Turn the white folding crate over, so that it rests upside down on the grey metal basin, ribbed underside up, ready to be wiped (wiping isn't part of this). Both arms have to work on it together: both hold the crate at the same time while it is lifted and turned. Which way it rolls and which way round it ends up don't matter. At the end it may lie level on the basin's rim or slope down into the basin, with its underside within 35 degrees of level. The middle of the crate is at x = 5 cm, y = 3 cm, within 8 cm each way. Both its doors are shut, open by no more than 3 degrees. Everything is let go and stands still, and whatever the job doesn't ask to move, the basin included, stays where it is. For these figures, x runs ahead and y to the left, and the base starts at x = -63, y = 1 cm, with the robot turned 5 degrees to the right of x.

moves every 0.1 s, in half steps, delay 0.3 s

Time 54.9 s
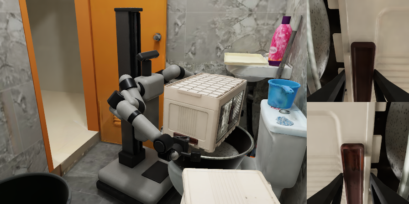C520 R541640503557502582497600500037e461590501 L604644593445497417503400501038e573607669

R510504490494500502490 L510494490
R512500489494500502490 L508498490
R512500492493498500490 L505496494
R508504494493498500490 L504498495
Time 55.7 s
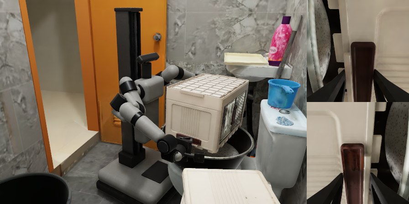C520 R544640501557502582498600499037e464593501 L607645591445497417502400502038e574608666

R503504498494498502490
R503504498494500502490
R503504498494500502490
R503504498494498502490
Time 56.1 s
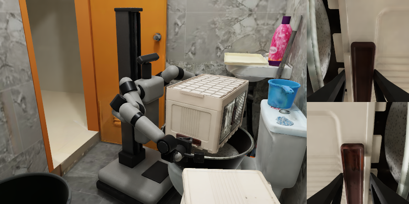C520 R544640501557502582498600499037e463594501 L607645591445497417502400502038e574608666

R502506499494498502490
R501504497
R501504497494498502490
R502504499494498502490
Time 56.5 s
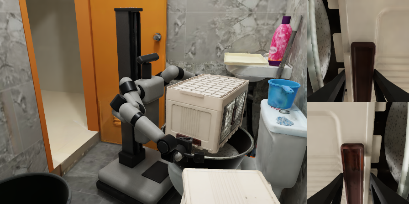C520 R544640501558502582498600499037e464594501 L607645591445497417502400502038e574608666

R502514499496498501490 L499506498503502498490
R502522499 L499508498
R502524499497498502490 L499508498
R502522499 L499512498
R503522498496498501490 L499512498e503488493
R502524499 L499514498503502498490e503486491
R502520499 L501506497
R504514495 L502504496
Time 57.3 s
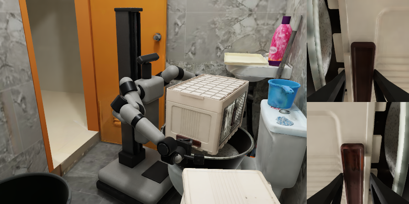C520 R544642501558501582498600500037e464595501 L607646591445498417502400501038e574608666

R503518498493500500490 L501512497
R503518498494500502490 L501512497
R502516496494498502490 L501512497
R502514496494498502490 L501510497e503494493
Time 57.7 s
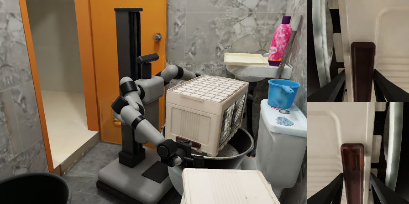C520 R544645501558500582498600501037e465596501 L606647592445499417502400500038e574607665

R502510499494498502490 L499506498e501492494
R502510499494498502490
R502510499494498502490 L499504498
R502510499494498502490 L499504498
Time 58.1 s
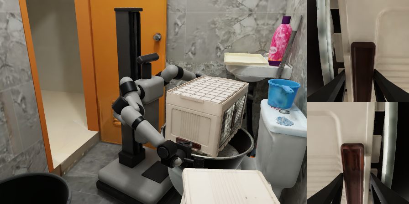C520 R544646501558500582498600501037e465597501 L607648591445499417502400500038e575607664

R502510499494498502490 L499506498
R502510499494498502490 L499506498
R502510499494498502490 L499506498
R502510499494498502490 L499506498
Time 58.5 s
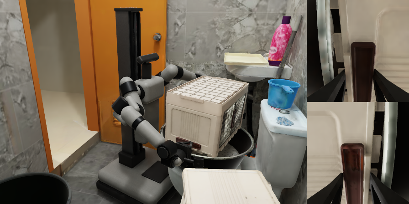C520 R544646501558500582498600501037e465597501 L607648591445499417502400500038e575607664

R502510499494498502490 L499506498e501494497
R502510499494498502490 L499504498e501494497
R502510499494498502490 L499504498e502492496
R502510499494498502490
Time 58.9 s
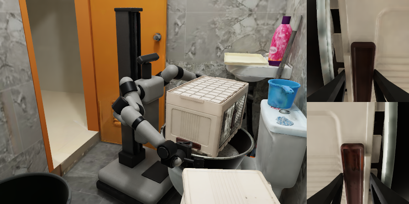C520 R544646501558500582498600501037e465597501 L607648591445499417502400500038e575607664

R502510499494498502490 L499504498
R502510499494498502490 L499506498
R502506499491498504514 L500502500504500495514
R501502497487498506508 L500498500507500493508
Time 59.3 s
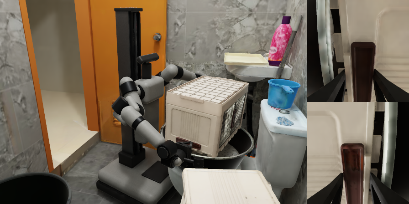C520 R544646501558500582498600501037e465597501 L607648591445499417502400500038e575607664

R499500496481500511513 L501494502515500490513
R497504492474502515506 L506494505520496486508
R492506488474506515506 L508492509518494488507
R491506484479508512500 L508494512515492490505
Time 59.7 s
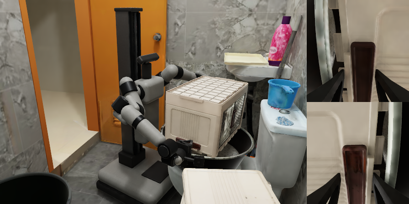C520 R544644501558503582496600499045e465595501 L606648591444503417499400497044e574606665

R486504476486512507500 L512498518510488493500
R481512472488514508500 L515502526507484495500e487468516
R478524471490514510500 L515512529508486497500e489472512
R477530474492510510500 L519514531508488497500
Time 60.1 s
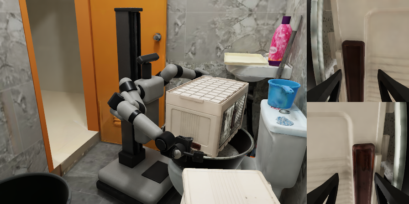C520 R544641500561514578491599490050e460592502 L608644592449513415493401489051e573601667

R480530478492508510500 L521510527505488497500
R482528478491508508500e494492502 L517514525506490498500
R481530479491506508500e495488503 L514518527509492499500
R486528480490504507500 L513518525509492499500
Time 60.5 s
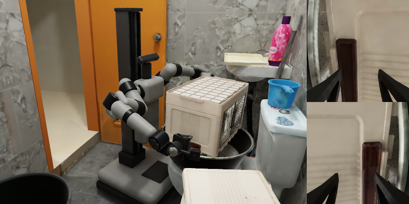C520 R543638497567513573491599491051e455592502 L609642593454512412494401490052e571596669

R489524481492504506500 L513520525507492500500
R486526480493506505500 L514520524504492499500
R485530481495506506500 L511520519504492499500
R487534485491504508500 L508520519507494500500
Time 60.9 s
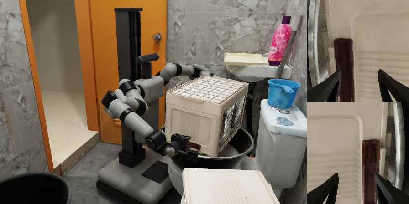C520 R541638496569513571490599492051e454590503 L610641595458511410495401490052e571595671

R490534490490502510500 L505524518509496499500
R489536488490500510500 L505524518509498499500
R488538486490500510500 L505524518509498499500
R488538486490502510500 L506524515509498499500
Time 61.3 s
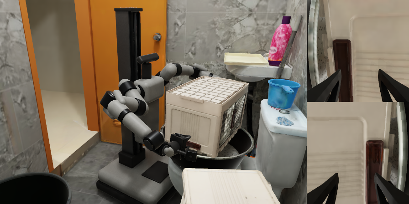C520 R541636495571510570492599494051e453591503 L611640596460509409496400492052e570595671

R492526488493502507500 L505518511506498498500
R495518493495500503500e506494501 L503514508
R498510494 L501508504
R499504498 L499506503
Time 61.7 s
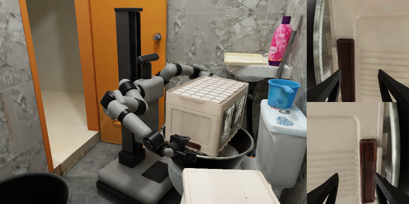C520 R540639495570514570489599492051e453591503 L611641597460511409496401490052e570595671

L501506502
L501504502
hold
hold
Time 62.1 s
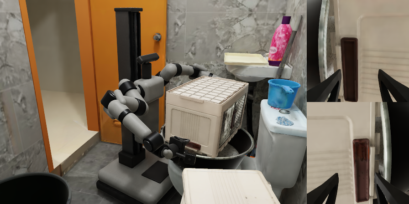C520 R539641494570516570488599490051e453590503 L612642598461512409495401489052e570595671

hold
hold
hold
hold
hold
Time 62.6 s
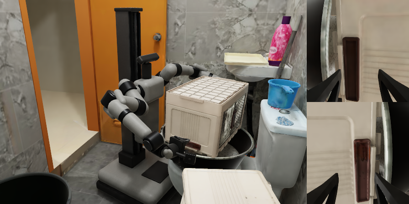C520 R539641494570516570488599490051e453590503 L612643598461513409495401488052e570595672

hold
hold
hold
hold
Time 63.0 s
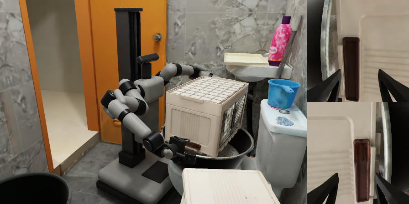C520 R539641494570516569488599490051e453590503 L612643598461513409495401488052e570595672

hold
hold
hold
hold
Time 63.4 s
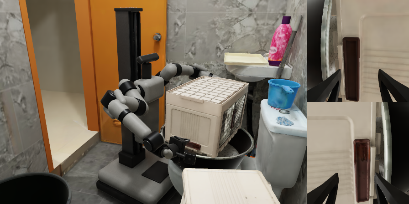C520 R539641494570516569488599490051e453590503 L612643598461513409495401488052e570595672

hold
hold
hold
hold
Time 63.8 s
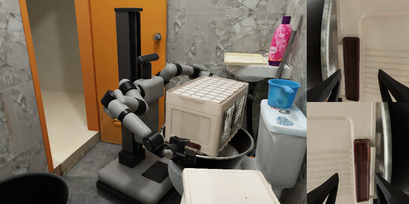C520 R539641494570516569488599490051e453590503 L612643598461513409495401488052e570595672

done
